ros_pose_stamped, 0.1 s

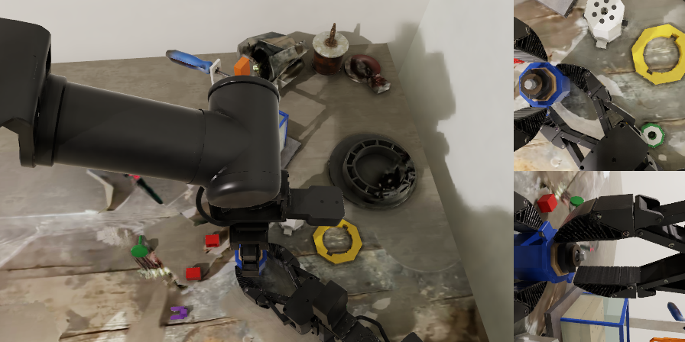R 388 107 34, 54 82 -18, 83 -55 0, 53. L 387 106 89, 0 -1 -100, -99 -16 0, 54. Camera 150 59 777, 50 8 -86, 15 -99 0
right_pose: {position: {x: 0.3876, y: 0.1065, z: 0.0340}, orientation: {x: -0.675, y: -0.364, z: -0.566, w: 0.302}}
right_gripper: {position: 0.0531}
left_pose: {position: {x: 0.3874, y: 0.1055, z: 0.0888}, orientation: {x: 0.761, y: -0.649, z: 0.003, w: 0.002}}
left_gripper: {position: 0.0537}

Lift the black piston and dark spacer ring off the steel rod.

right_pose: {position: {x: 0.3877, y: 0.1064, z: 0.0342}, orientation: {x: -0.675, y: -0.364, z: -0.566, w: 0.302}}
right_gripper: {position: 0.0123}
left_pose: {position: {x: 0.3873, y: 0.1069, z: 0.0887}, orientation: {x: 0.763, y: -0.646, z: 0.003, w: 0.002}}
left_gripper: {position: 0.0133}
